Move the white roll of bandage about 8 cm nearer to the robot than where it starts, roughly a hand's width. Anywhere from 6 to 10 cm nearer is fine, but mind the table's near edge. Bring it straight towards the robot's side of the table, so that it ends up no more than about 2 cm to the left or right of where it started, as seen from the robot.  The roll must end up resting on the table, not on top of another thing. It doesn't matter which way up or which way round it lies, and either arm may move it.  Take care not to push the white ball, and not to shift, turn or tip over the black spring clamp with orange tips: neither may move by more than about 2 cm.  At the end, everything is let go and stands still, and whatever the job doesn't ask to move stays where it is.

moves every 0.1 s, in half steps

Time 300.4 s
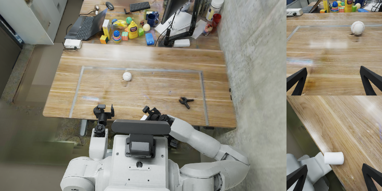C565 R509793345450577540562500579089e627752264 L437785364500535594600503499089e439776205

hold
hold
hold
hold
hold
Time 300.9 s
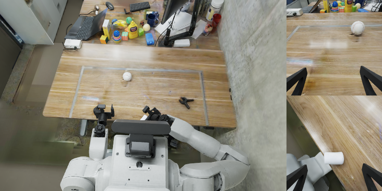C565 R509793345450577540562500579089e627752264 L437785364500535594600503499089e439776205

done
